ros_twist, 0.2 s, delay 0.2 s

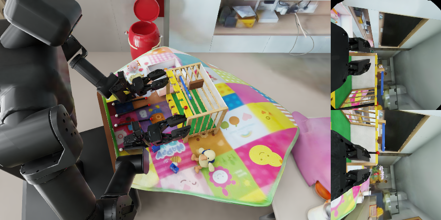R 417 -118 196, 96 -8 27, -8 -100 1, 27. L 424 161 200, 96 -8 27, -8 -100 0, 27. Camera 189 -481 915, 19 53 -83, 94 -34 0

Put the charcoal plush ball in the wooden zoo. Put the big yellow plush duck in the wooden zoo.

right_twist: {linear: {x: -0.012, y: -0.152, z: -0.144}, angular: {x: 0.02, y: 0.47, z: 0.12}}
right_gripper: {position: 0.060}
left_twist: {linear: {x: -0.132, y: 0.160, z: -0.058}, angular: {x: 0.42, y: 0.35, z: -0.75}}
left_gripper: {position: 0.044}
